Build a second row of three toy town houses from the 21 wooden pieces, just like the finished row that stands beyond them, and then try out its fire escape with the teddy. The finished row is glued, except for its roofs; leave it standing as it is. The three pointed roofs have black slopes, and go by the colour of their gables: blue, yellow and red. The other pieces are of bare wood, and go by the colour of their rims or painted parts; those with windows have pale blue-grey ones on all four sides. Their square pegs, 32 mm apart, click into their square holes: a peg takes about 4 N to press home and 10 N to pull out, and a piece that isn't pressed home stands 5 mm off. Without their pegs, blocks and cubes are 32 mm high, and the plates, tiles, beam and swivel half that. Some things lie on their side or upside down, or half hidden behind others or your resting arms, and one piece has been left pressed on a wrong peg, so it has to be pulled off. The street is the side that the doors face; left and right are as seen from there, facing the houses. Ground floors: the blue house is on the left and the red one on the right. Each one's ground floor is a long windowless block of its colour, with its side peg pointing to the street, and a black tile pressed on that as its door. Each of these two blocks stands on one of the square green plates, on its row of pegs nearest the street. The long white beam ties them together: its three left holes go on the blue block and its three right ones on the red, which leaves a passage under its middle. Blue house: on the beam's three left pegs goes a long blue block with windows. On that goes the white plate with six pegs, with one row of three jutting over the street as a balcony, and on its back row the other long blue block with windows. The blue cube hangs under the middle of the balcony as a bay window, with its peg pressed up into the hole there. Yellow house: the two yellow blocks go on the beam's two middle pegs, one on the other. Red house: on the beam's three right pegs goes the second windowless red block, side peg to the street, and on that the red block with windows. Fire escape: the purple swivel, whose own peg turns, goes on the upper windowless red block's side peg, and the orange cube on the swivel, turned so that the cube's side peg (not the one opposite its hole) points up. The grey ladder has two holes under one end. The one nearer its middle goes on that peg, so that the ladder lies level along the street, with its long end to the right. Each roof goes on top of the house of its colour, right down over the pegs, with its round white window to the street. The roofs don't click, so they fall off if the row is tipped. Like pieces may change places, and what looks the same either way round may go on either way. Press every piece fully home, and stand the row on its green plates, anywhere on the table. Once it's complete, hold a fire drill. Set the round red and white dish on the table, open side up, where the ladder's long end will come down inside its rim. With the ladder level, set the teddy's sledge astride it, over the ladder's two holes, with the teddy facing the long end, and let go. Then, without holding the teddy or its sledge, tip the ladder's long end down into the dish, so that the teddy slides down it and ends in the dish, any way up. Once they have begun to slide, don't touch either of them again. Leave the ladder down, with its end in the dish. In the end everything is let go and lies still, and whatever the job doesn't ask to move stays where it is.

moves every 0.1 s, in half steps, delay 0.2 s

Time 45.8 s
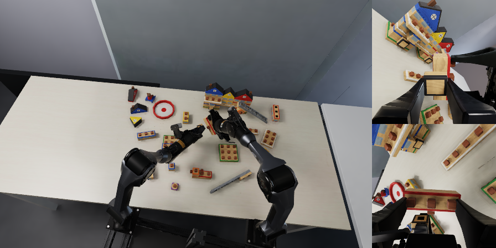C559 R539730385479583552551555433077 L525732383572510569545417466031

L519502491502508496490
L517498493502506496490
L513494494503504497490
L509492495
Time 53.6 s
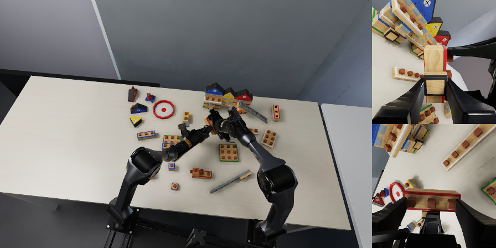C559 R539730385480583552551554433077 L534733384576510565542416464031

R508498506
R508498506
R508498506
R508498506
R508498506
R508498506
R508498506
R499498501 L499500499
R490500495500500503490 L501500499
R492500497
R493500495
R493500495 L500500500501502499526
R492500497 L500498500500502497526
R489502494 L489496491500502497517
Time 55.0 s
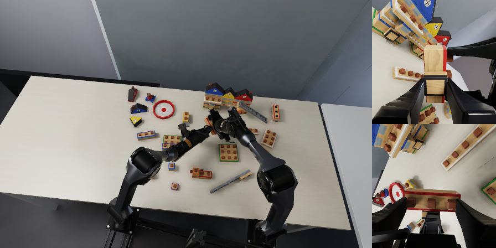C559 R540730386480583552551554433077 L534733384576510565542417464039

R471504483497494503490 L480492483
R467506481496494501490 L466488471
R474506483496496501490 L458478462504502496500
R495508473496488493490 L471476473506502495500
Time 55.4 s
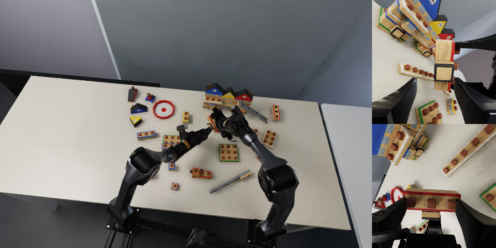C559 R542730387481582554550555433077 L531736382575513565544416467055

R514508461497478481490 L488476487506502495500
R533510452497470473490 L500478497507502493500
R540508449496468469490 L503480500506502495500
R543510449496466469490 L503482500506502495500
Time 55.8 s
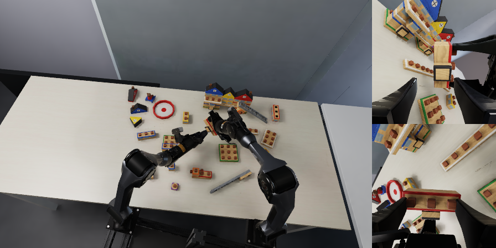C559 R541730382481584551561551439077 L527735378575513565543416467055

R546512449495466467490 L504482499506502495500
R547514450495466467490 L503484500504502496500
R548516449495466467490 L503490500
R548518449495464467490 L501494501
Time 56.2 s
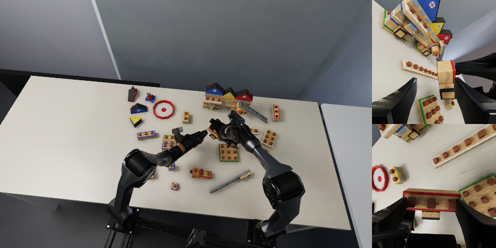C559 R545731375484586547576542451077 L527733378575511565542416466055

R548518449492464467490 L501496501
R547522450491464468490
R546524449491464468490
R546530449488464468490
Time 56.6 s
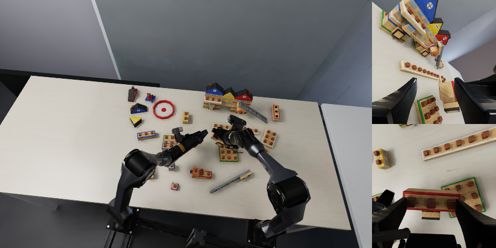C559 R552734367489590542592525469077 L527733378576510565542416465055

R546532449486464469490
R542538454485470474490
R538540461483476478490
R532536469484480482490
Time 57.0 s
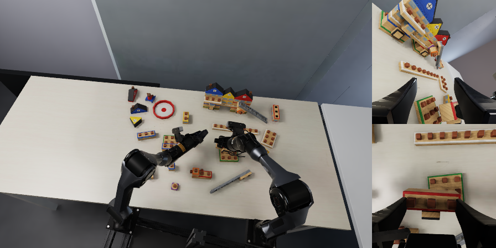C559 R557738360494593536599510488077 L527732378576510565541416465055

R527530476487486485490
R524532482488492489490
R519534486489496491490
R518534487488498492490
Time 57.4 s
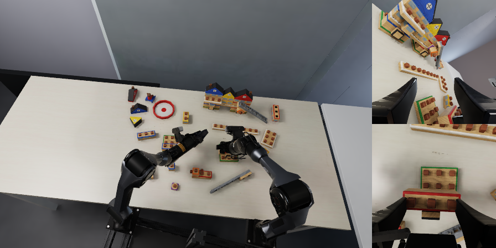C559 R559741357497595531600504497077 L527732378576510565541416464055

R515532490489498494490
R513532491492498494490
R515530492492500494490
R513526494493500495490
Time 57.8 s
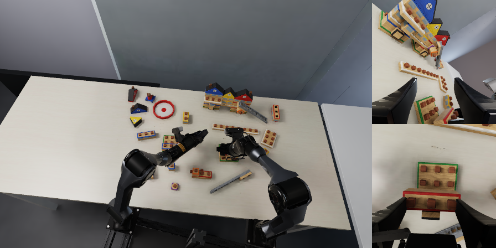C559 R560744356498596528600502498077 L527732378576510565541416465055

R512518495495500497490
R510514496
R510512496
R510512496
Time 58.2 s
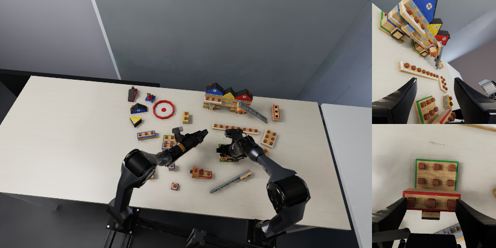C559 R560746355499596526600501499077 L527732378576510565541416465055

R510512496
R509510498
R507506499
hold
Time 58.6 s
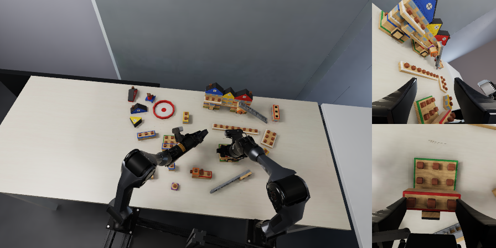C559 R561748355500597525600500499077 L527732378576510565541416465055

hold
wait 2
R500504497501500499490
R502508496
R502512496
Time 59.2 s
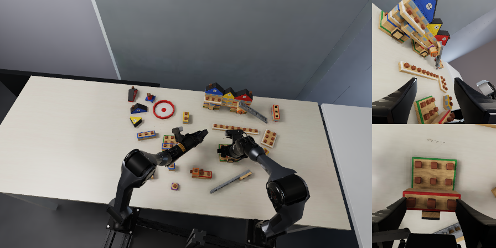C559 R562748355500597525600500499077 L527732378576510565541416465055

R497512497
R496508498
R496506498
R497506497
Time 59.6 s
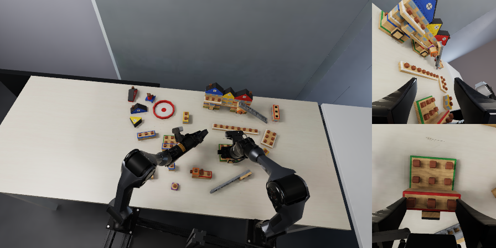C559 R562749355501597526600500499077 L527732378576510565541416465055

R498506494
R498506494
R498506494
R498506494
R499506496
R499506496
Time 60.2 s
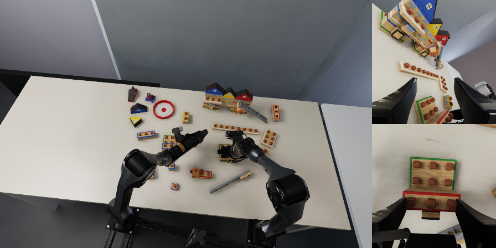C559 R562749355501596526600500499077 L527732378576510565541416465055

R500504497
R500504497
R500504497
R500504497
R500504497
R500504497
R500504497
R500504497
R500504497
R499504496
R496504493
R496504493
R498504494
R498504494
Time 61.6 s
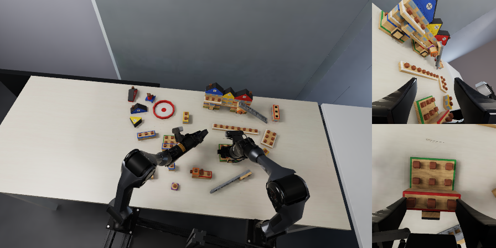C559 R562749355501596527600500498077 L527732378576510565541416465055

R498504494
R498504494
R498504494
R498504494
R498504494
R498504494
R499504496
R499504496
R499504496
R500504494
R499500496
R499496496
R499496496
R500496494
R499500496
R499504496
R499504496
R500504494
R499504496
R499504496
R500504494
R499504496
R499504496
R499504496
R499502496
R500502494
R500504494
R499504496
R499504496
R499504493
R499504490
R501504492
R501504492
R499494501
R500492503
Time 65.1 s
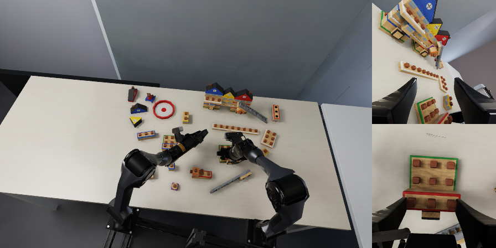C559 R562751353501597525600499499077 L527732378576510565541416465055

R500492503
R500492503
R500492503
R500492503
R500492503
R500492503
R500492503
R500492503
R500492503
R500498503
R500502503
R505526485493504498490
R512548465483504493490
R514554461481504493490
R520568445471504491490
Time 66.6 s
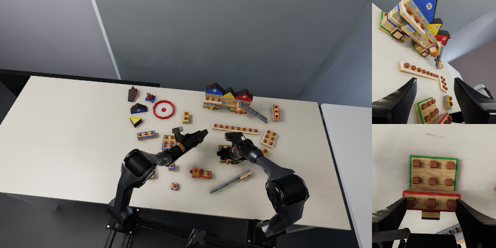C559 R562751353501597526600499499077 L527732378576510565541416465055

R527580425461506489490
R526574426462506488490
R534588406453506486490
R541606381442508482490
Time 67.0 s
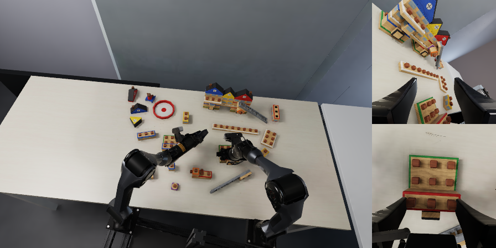C559 R562752353502597526600499499077 L527732378576510565541416465055

R541604384442508482490
R540600385444506482490
R538600386444506482490
R540600385444506482490
R540600385444506482490
R540600385444506482490
R538600386444506482490
R538598386444506482490
R540600385444506482490
R540600385446506484490
R538600386446506484490
R540600385444506482490
R540600385444508482490
R500500500500500500490
hold
R504510489
R505520485490502498490
R503514492494502500490 L479488489500498503500
R501508499499502501490 L460478479501496507500
R503510497 L436474476500492516500
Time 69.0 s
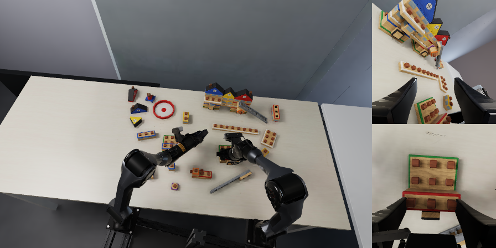C559 R562752353502597525600498499077 L527732378576510565541416465055

R502510496 L422478478499488523500
R502510496 L441492485499490520500
R496486498501500501490 L437498492498488525500
R489460502505500503490 L428500494498486528500
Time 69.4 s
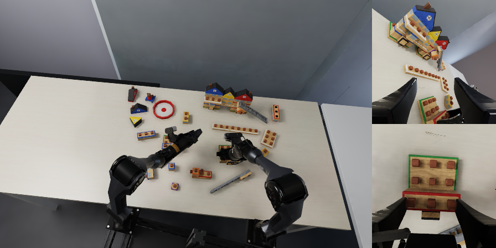C559 R562752353502597525600498499077 L518726375572514568548419466055

R486452502508500503490 L429500496498486528500
R462442512510500505490 L434504497497486530540
R442432528512502508490 L438506499497488530540
R425422545516502510490 L435508502495486531528
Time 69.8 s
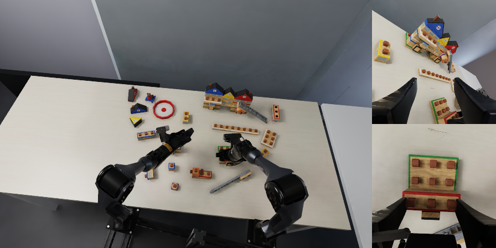C559 R560752351502597523600498500077 L506723374563523574561427471070

R439430543515502508490 L452510500496490522508
R436446543511502506490 L452512500493490522500
R432458544507502505490 L448512501494490524500
R420462549507504505490 L440512502493488528500
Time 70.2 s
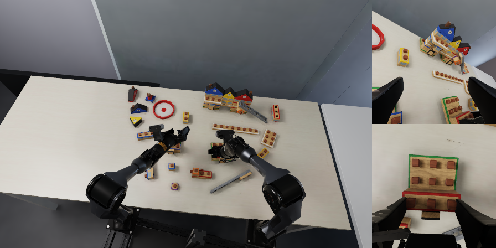C559 R549746354500597526600500500077 L497722375555532577572434476097

R438462542507504505490 L456512502494492521500
R439474540505504503490 L456512504493492522500
R438486542503506500490 L453508507493490525500
R429496547501506499490 L444506509491488526500
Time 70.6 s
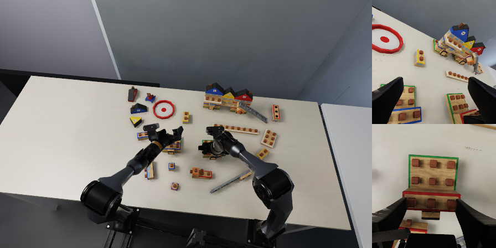C559 R538746358500597523600500499077 L489724375546541579580443483097

R448486538504504502490 L460506506493492519500
R468496531504504502490 L451510508489488523500
R483508526504504502490 L440512510485486529500
R490502525 L425516515479482534500
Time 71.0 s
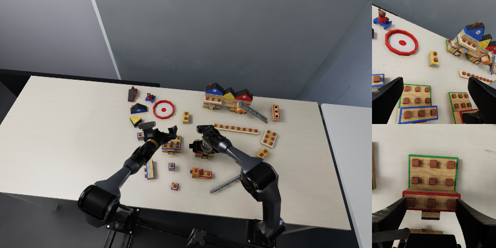C559 R530751361503598520600498498077 L482724377536549579588453489097

R496498520 L421522516476482537500
R497494518 L423528515471484536500
R499494517 L425538515468484533500
R499494517 L431552516463486530500
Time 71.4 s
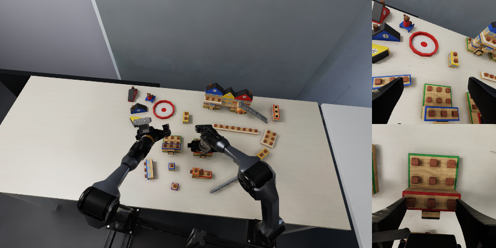C559 R528752362503598520600498496077 L471725379520561577595468501097

R499494517 L438558515461486529500
R499494514 L460546509472490520500
R501494513 L470548505475492514500
R501494510 L474546507478494511500
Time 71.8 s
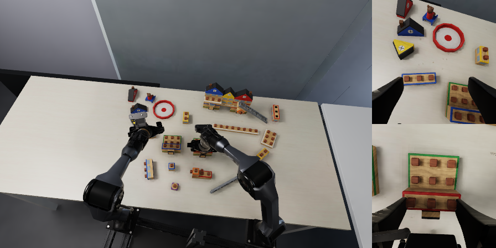C559 R528752363502598521600498497077 L460731382503575566598485512097

R502494511 L475548508478496511500
R501494510 L480544507481496512500
R501494510 L486536505484498509500
R502494509 L490530504487498506500
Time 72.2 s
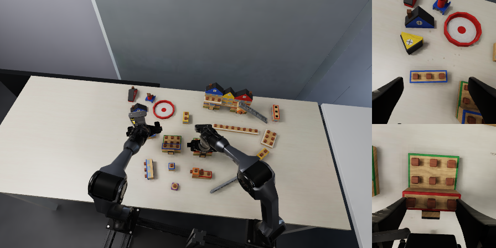C559 R528752363502598521600498497077 L456737383495582557598494517097

R501494507 L491528502490498504500
R502494506 L494530502490498504500
R502494506 L496530501490498504500
R502494506 L496530501490498504500
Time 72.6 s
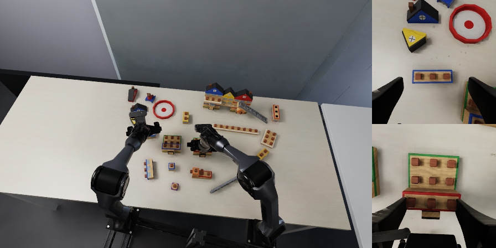C559 R528752364502598521600498496077 L455740384493584554598497518097

R501496504 L496526501493500504500
R503496503 L497520500494500502500
R501496501 L497516500
R500496500 L497512500
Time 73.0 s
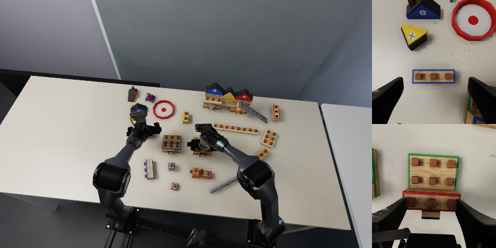C559 R528752364502598521600499496077 L455743385492586551598498519097

R500496500 L497512500
R500496500 L499512499
L499512499
L499508499
L499506499
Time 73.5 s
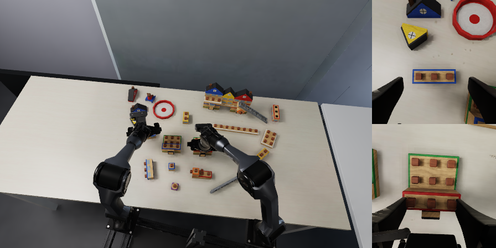C559 R528752364502598522600499496077 L454743385492586550598499519097

hold
hold
R497498497
R496498496
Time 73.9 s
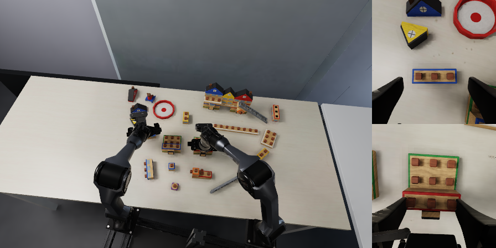C559 R529752365503598522600498496077 L454744384491586550598499519097

R496498496
R493486501
R490472504499498501490
R491480502
R493494498
R496510496
R496514496
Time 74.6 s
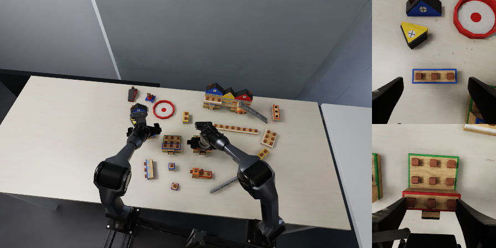C559 R528750366502597523600498496077 L454744384491586550598499519097

R496516496
R496512496
R495508497
R495504497
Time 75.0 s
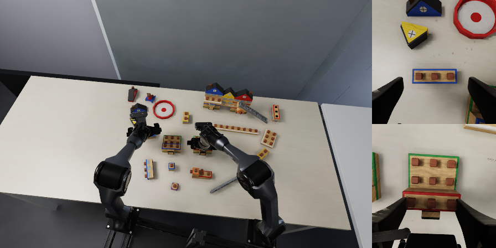C559 R528751366503598522600498496077 L454744384491586550598499519097

R495504497
R495504497
R495504497
R495504497
R497502497
hold
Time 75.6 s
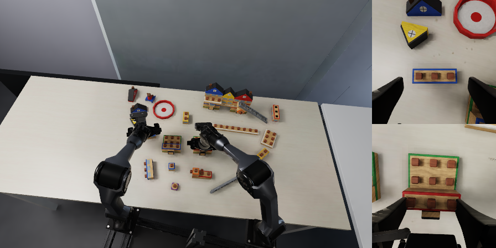C559 R528752365502598522600498496077 L454744384491586549598499519097

hold
hold
hold
R499500499500500500522
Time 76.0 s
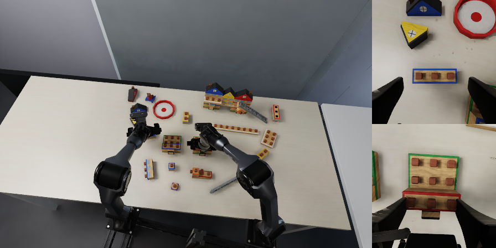C559 R528752365502598521600499496077 L454744384491586549598499519097

R499500499500500500522
R499488499500500500515
R500476494
R502458493
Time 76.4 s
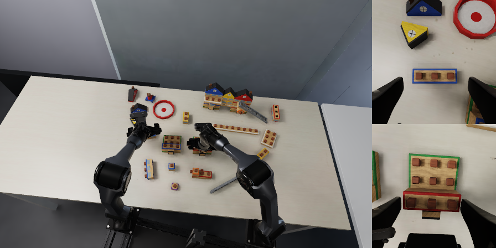C559 R527752365502598522600499496097 L454744384491586549598499519097

R501442492
R534430496504504502500
R569426500510508502500
R590438514513510502500
